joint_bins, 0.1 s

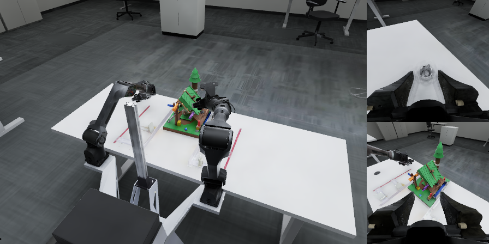R joints 9 68 -43 67 32 -80, 312 -138 281, 64 56 -53, 66 -75 1, 60. L joints -6 142 -103 63 49 -111, 554 392 35, 40 67 -63, 86 -50 2, 57. Camera -614 -423 926, 72 31 -62, 38 -92 -1

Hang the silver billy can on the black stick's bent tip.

128 128 128 128 128 128 153 129 130 126 128 127 129 148
